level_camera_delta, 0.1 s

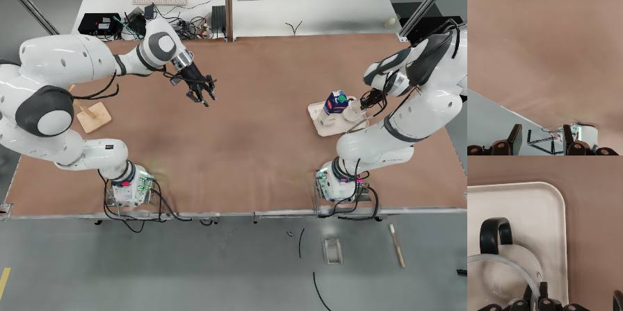R 706 987 668, -4 100 -1, 98 4 21, 6. L -118 771 565, 50 75 -43, 61 4 79, 42. Camera 1061, -2 93 36, 100 2 0

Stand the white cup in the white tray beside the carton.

R500502503499500500494 L500500500500500500501
